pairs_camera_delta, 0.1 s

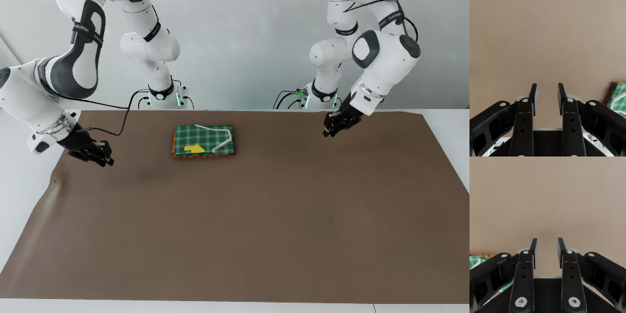R -408 18 845, 30 54 79, -95 12 29, 28. L 328 -81 919, -32 57 76, -91 4 -41, 28. Camera 879, 1 -59 -81

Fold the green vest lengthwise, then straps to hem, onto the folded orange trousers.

R: position x=+1 y=-4 z=+1 rotation rx=-0.2 ry=+0.0 rz=+0.1 grip=+1 | L: position x=+0 y=-1 z=+1 rotation rx=-0.2 ry=+0.2 rz=-0.1 grip=-1
